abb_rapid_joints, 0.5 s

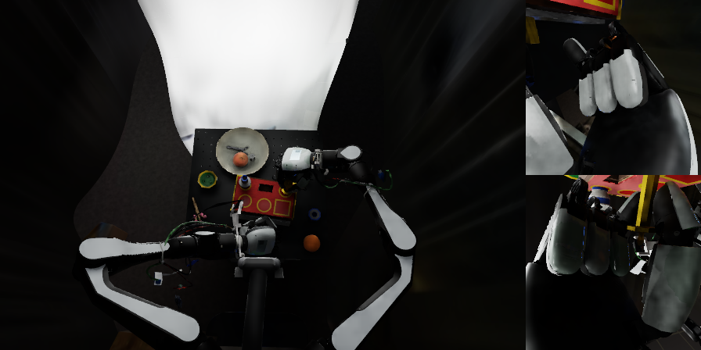R joints -17 -79 105 -94 64 42, 437 -70 116, -73 42 -53, -50 -87 0, 10, tips 41 89 66, 43 56 73, 23 76 1, 39 72 -12, 53 71 -25. L joints 39 -56 35 47 -19 89, 318 13 69, 25 -4 -97, -13 -99 1, 36, tips 33 -103 76, 36 -45 84, 15 -76 10, 30 -76 -4, 44 -76 -15. Camera 64 6 1184, 37 0 -93, 3 -100 1
T_ROB_R: MoveAbsJ [-17.1,-78.7,104.6,-94.1,64.1,41.5], vmax, fine, tool0;
T_ROB_R: g_MoveTo 10.0;
T_ROB_R: Set_thumb [40.7,88.5,65.9];
T_ROB_R: Set_index [42.9,56.5,73.2];
T_ROB_R: Set_middle [23.1,75.8,0.5];
T_ROB_R: Set_ring [38.8,72.2,-11.8];
T_ROB_R: Set_little [53.2,71.1,-24.9];
T_ROB_L: MoveAbsJ [38.5,-56.4,34.8,47.5,-18.6,89.0], vmax, fine, tool0;
T_ROB_L: g_MoveTo 35.6;
T_ROB_L: Set_thumb [33.2,-103.2,76.2];
T_ROB_L: Set_index [36.0,-45.0,84.0];
T_ROB_L: Set_middle [14.8,-76.4,9.9];
T_ROB_L: Set_ring [30.4,-76.2,-3.8];
T_ROB_L: Set_little [43.9,-76.4,-14.8];

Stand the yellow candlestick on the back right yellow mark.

T_ROB_R: MoveAbsJ [-17.5,-79.4,105.6,-93.2,65.1,41.1], vmax, fine, tool0;
T_ROB_R: g_MoveTo 0.0;
T_ROB_R: Set_thumb [40.7,88.7,65.9];
T_ROB_L: MoveAbsJ [38.5,-56.4,34.8,47.6,-18.5,89.0], vmax, fine, tool0;
T_ROB_L: g_MoveTo 41.2;
T_ROB_L: Set_thumb [33.2,-103.1,76.2];
T_ROB_L: Set_index [36.1,-45.2,84.0];
